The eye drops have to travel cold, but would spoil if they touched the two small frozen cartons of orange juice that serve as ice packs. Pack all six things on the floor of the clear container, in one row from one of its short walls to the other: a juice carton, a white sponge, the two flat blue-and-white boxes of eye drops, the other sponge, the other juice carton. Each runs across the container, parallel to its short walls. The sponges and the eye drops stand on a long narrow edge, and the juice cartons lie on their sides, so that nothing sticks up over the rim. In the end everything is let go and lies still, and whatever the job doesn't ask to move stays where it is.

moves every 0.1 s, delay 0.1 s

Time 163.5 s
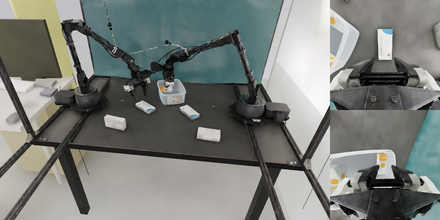C534 R498655555479592532487465593039 L463654511523595477427501431062

R506520497
R504515495
R505511496
R506509498
R506508499
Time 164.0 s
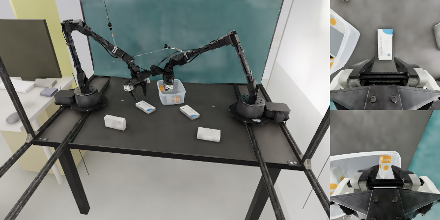C534 R498658555479592532488465593039 L463654511523595477427501431062

R506508499
R506508499
R506507499
R505505500500499498461
R504503500500500499461
R503502500500500499476
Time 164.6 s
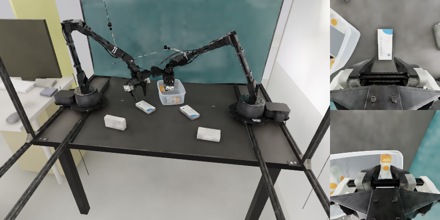C534 R498660554480593532487465593024 L463654511523595477427501431062

R503501501500500499478
R503501501500500499478
R503501501500500499478
R505499501
R507498502500498500490
R508497502
R510497503
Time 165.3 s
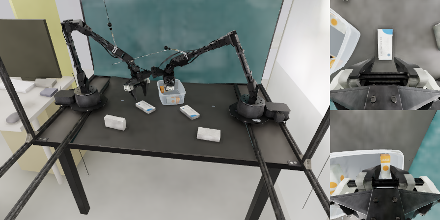C534 R499660554480593532485465592023 L463654511523595477427501431062

R511496505499499500490
R512496505
R509496505
R505496505
R503496504
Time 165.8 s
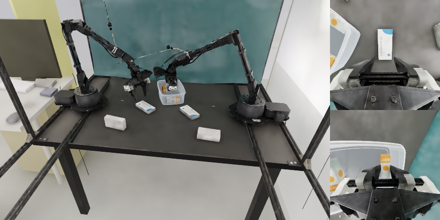C534 R502660554479593530483466593023 L463654511523595477427501431062

R503496504
R503496504
R503496504
R501496503
R501497503
R499497502
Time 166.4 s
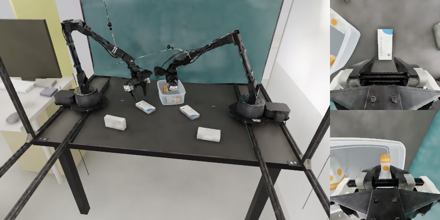C534 R503660554480593530484466593023 L463654511523595477427501431062

R499496501
R498497500
R497497499
R497497499
R497498498
